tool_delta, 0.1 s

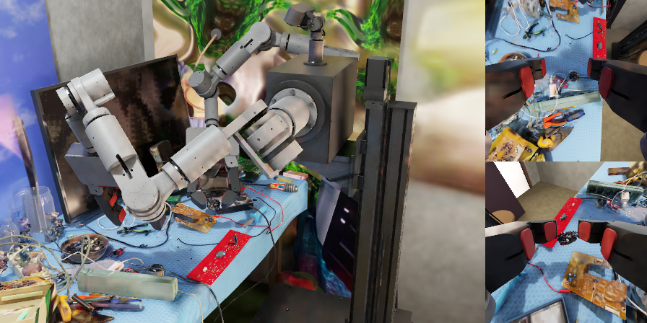R -91 757 1664, 4 64 -76, -100 -1 -7, 21. L -288 697 1438, 23 87 44, 92 -5 -39, 106. Camera 866, 0 34 94, 100 0 0

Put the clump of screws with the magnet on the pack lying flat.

R494491490503498497491 L504500501500501501500
